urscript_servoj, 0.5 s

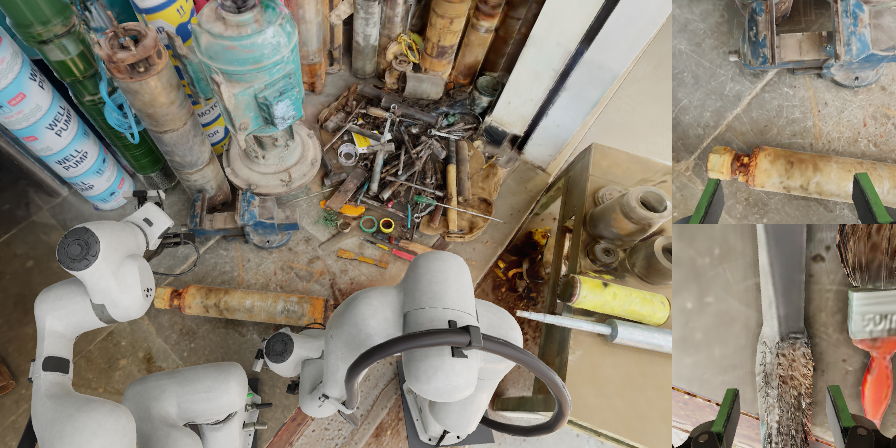R joints 58 9 21 -154 -5 159 13, 64 83 35, -4 -5 -100, 95 -30 -2, 59. L joints 5 -63 7 -160 2 127 11, 351 365 403, 48 0 -87, 0 -100 -1, 86. Camera -85 -25 1213, 48 -2 -88, -8 -100 -2
servoj([1.0089, 0.1617, 0.3666, -2.6870, -0.0896, 2.7753, 0.2190]) # right
rq_move(79) # right
servoj([0.0889, -1.0915, 0.1172, -2.7980, 0.0375, 2.2117, 0.1883]) # left
rq_move(0) # left

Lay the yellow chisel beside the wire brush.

servoj([0.9386, -0.2139, 0.3245, -2.7446, 0.1040, 2.4984, -0.1146]) # right
rq_move(167) # right
